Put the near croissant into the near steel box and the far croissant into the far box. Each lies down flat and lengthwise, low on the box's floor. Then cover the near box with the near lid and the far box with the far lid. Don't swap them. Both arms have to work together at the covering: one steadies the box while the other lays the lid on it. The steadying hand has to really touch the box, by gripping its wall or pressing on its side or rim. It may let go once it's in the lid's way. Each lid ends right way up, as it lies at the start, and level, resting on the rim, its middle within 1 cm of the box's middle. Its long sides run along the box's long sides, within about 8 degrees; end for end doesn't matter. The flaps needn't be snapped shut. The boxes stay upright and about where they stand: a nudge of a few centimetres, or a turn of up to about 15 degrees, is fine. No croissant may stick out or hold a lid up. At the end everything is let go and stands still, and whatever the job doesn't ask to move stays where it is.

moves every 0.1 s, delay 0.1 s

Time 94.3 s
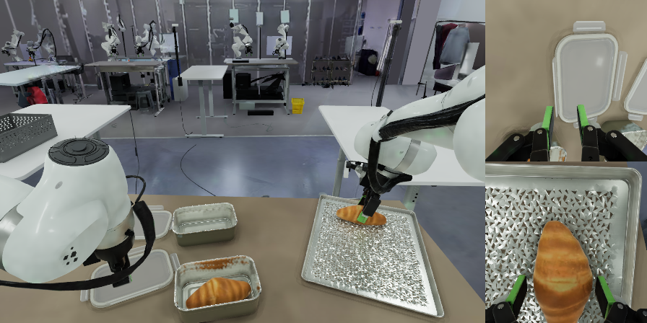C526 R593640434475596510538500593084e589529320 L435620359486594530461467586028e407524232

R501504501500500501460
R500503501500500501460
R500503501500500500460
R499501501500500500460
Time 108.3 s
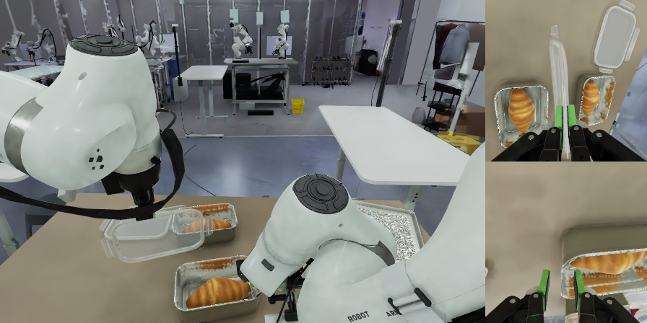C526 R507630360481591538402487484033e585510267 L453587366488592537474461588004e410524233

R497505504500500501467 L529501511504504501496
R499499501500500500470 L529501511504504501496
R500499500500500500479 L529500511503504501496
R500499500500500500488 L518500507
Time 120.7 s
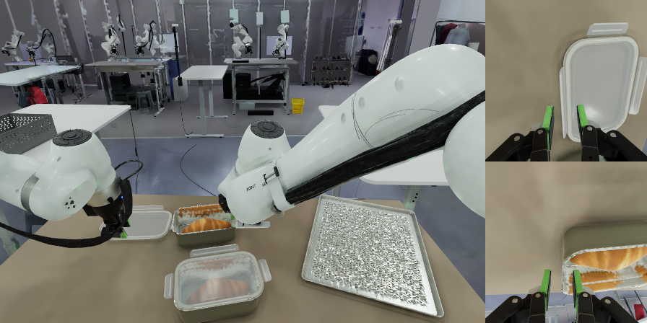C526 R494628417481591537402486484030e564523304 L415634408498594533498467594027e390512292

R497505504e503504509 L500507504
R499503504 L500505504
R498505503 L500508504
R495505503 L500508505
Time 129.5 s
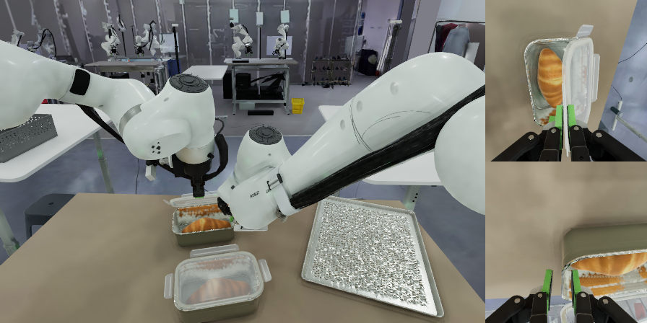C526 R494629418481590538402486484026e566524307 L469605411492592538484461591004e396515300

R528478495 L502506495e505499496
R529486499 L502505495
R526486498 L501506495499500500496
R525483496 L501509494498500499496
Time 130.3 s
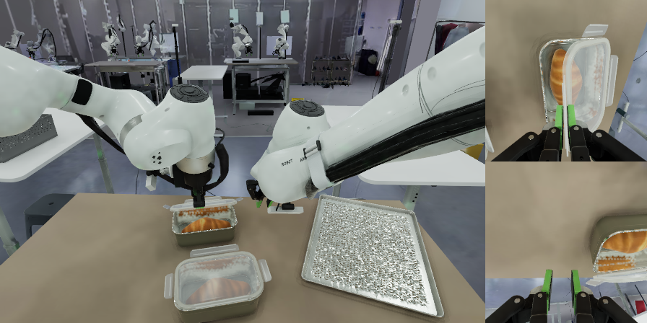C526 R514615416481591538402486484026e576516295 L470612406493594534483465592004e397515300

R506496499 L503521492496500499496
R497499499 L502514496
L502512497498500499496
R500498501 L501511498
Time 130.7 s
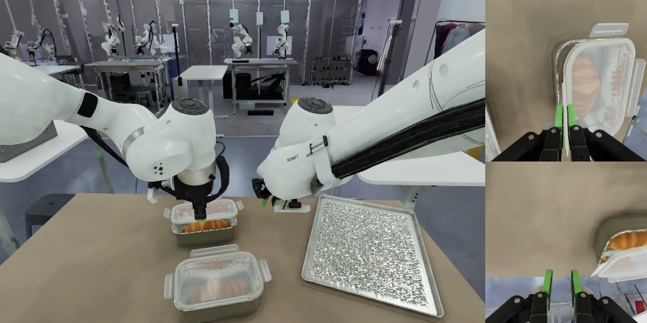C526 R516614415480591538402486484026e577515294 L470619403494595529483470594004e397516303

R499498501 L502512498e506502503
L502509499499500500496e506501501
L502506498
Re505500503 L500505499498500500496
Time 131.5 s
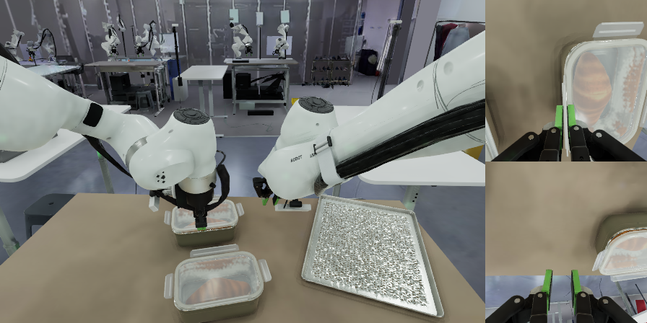C526 R517614416481590538402486484026e579515294 L471625402494596526483473595004e398517305

L501504500500500500512
L501503500500500500512
L501502501
hold
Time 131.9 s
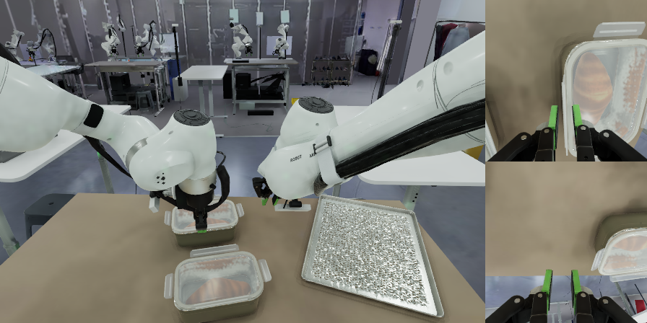C526 R516614416480590538402485484026e579515294 L471625402494596526483473595016e398518305

hold
hold
hold
hold
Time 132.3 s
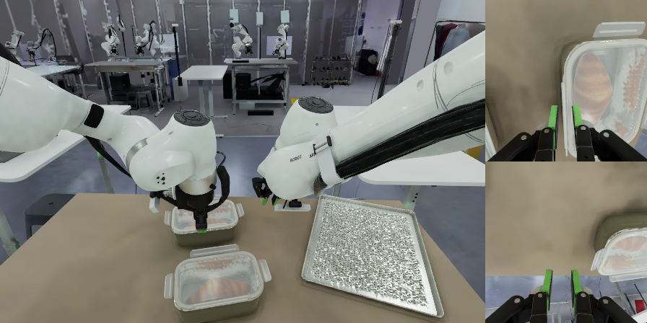C526 R516614416480590538402485484026e579515294 L471626402494596526483473595016e398518305

hold
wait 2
R500500499500500500540 L501486496500500500507
R500500500500500500540 L502471492500500500507
R500500500500500500540 L500472491499500500505
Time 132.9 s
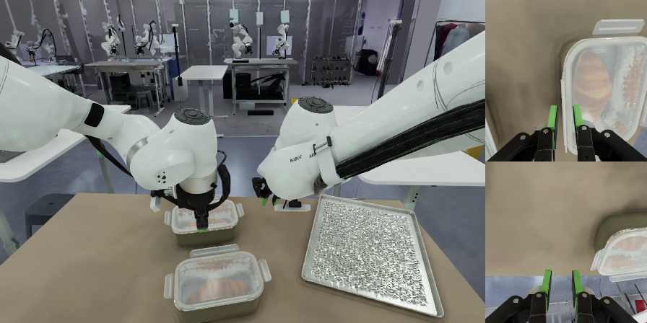C526 R516614416480590538402485484033e579515294 L472623402494596526482473595021e398517304

R500499500500500500540 L499473490499500501535
R500499500500500500538 L500478493499501500535
R500500500500500500530 L501472493500501500535
R500500500500500500522 L500474491500500500526
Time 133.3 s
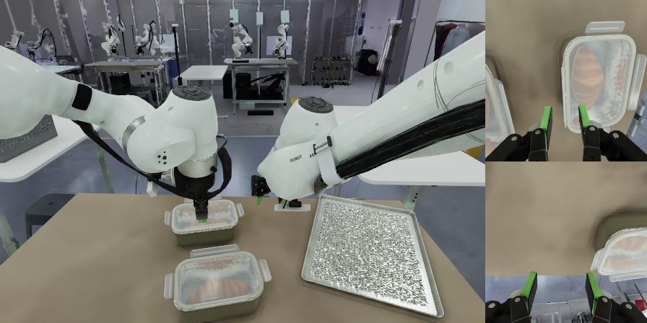C526 R516614416480590538402485484066e579515294 L472611399494596526483473595036e399515297

R500500500500500500513 L499487494499500500518
R500500500500500500505 L499491497499500500534
L499490497499500500526
L501488495500500500525
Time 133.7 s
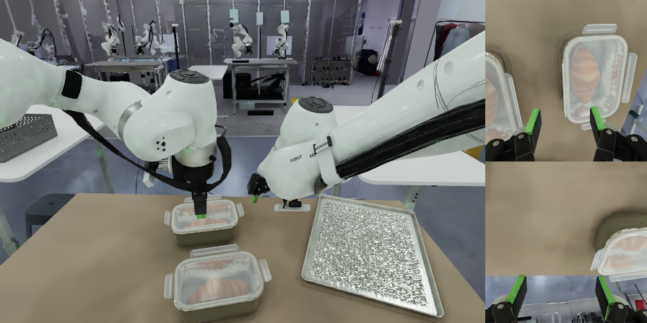C526 R516614416480590538402485484084e579515294 L472605397494596526483473595061e399513293

L500490495500500500517
L499493497500500500509
L499494497
L499492497
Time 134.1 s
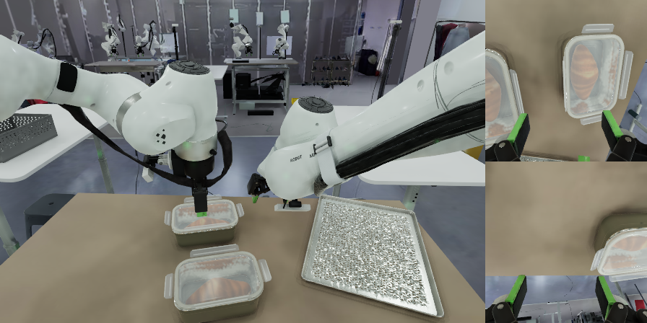C526 R516614416480590538402485484084e579515294 L473602396494596527483473595083e399513290

L500492496
L500495498
L499498499
Re504500503 L499500499
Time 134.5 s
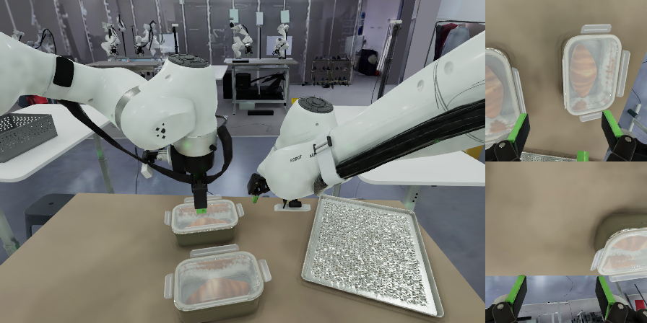C526 R516614416480590538402485484084e579515294 L473599395494596527482473595082e399512289

Re504500503
hold
R498501500
R497500499
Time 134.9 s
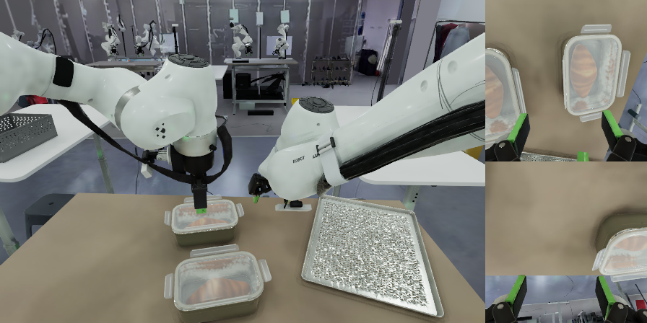C526 R517614416481590538402486484084e580515295 L473599395494596526483473595082e399512289

hold
hold
hold
hold
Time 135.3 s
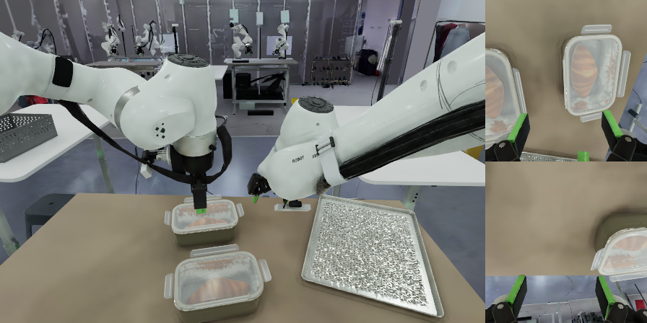C526 R516614416480590538402485484084e580515295 L472599395494596526483473595082e399512289

hold
hold
hold
hold
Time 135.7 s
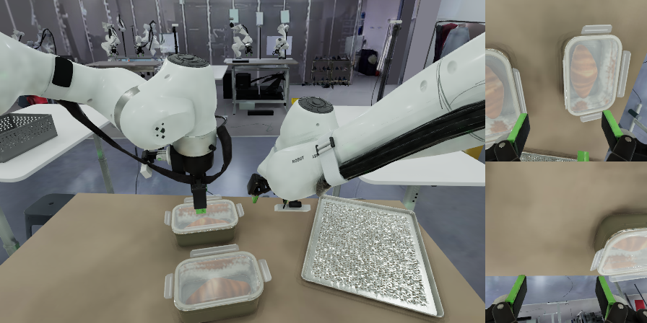C526 R516614415480590538402485484084e580515295 L472599395494596526483473595082e399512289

hold
hold
hold
hold
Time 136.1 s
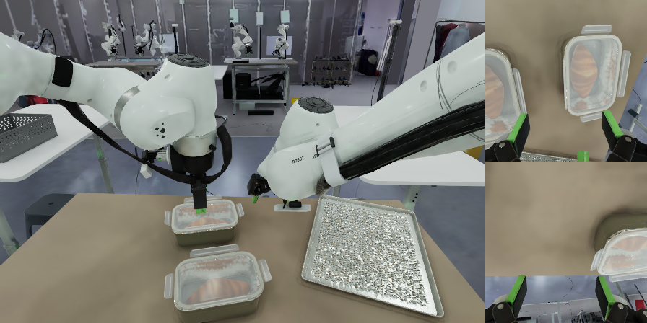C526 R516614415480590538402485484084e580515295 L472599395494596526483473595082e399512289

hold
hold
hold
hold
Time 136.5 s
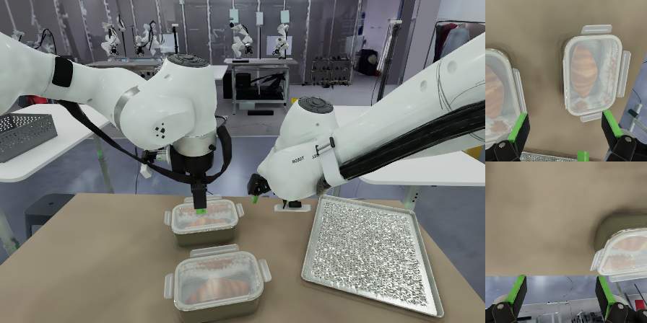C526 R516614415480590538402485484084e580515295 L472599395494596526483473595082e399512289

hold
hold
hold
hold
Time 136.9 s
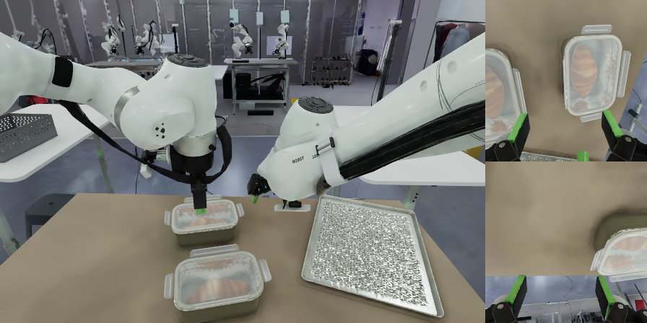C526 R516614415480590538402485484084e580515295 L472599395494596526483473595082e399512289

done
